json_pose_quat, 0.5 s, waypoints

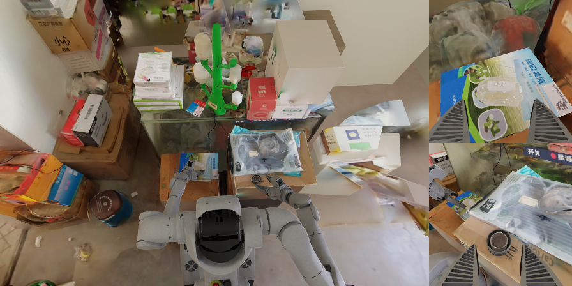R 311 -280 -60, 60 37 -71, 52 -85 0, 77. L 513 120 -290, 53 -23 -82, -39 -92 0, 114. Camera -139 20 1303, 47 -3 -88, -6 -100 -1
{"right": {"position": [0.311, -0.280, -0.060], "rotation": [0.106, -0.890, -0.250, -0.366], "gripper": 0.077}, "left": {"position": [0.513, 0.120, -0.290], "rotation": [0.062, 0.934, -0.191, 0.297], "gripper": 0.114}}

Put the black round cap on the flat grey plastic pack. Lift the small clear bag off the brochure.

{"right": {"position": [0.340, -0.261, -0.103], "rotation": [0.112, -0.885, -0.266, -0.366], "gripper": 0.069}, "left": {"position": [0.542, 0.109, -0.337], "rotation": [0.063, 0.933, -0.199, 0.294], "gripper": 0.104}}
